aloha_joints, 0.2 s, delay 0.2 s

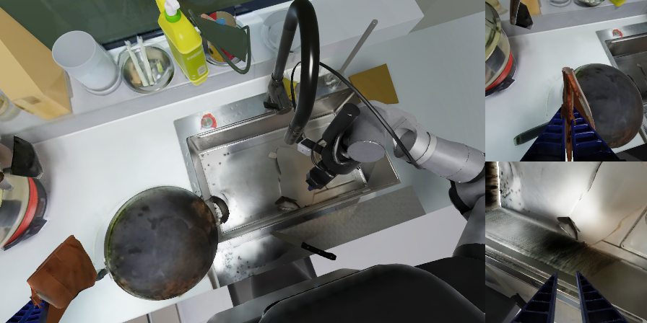R joints -33 -65 33 -119 -85 89 -60, 233 -210 217, -17 26 -95, 31 -90 -30, 28. L joints 36 39 87 -137 109 91 105, 196 417 458, 72 -19 -66, -23 -97 3, 9. Camera 217 22 937, 21 -7 -97, -32 -95 0
[0.629, 0.680, 1.524, -2.389, 1.905, 1.597, 1.839, 0.09, -0.580, -1.142, 0.580, -2.075, -1.478, 1.557, -1.044, 0.27]

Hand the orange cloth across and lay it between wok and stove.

[0.714, 0.577, 1.558, -2.333, 1.881, 1.606, 1.883, 0.00, -0.608, -1.079, 0.653, -2.008, -1.406, 1.569, -1.106, 0.26]
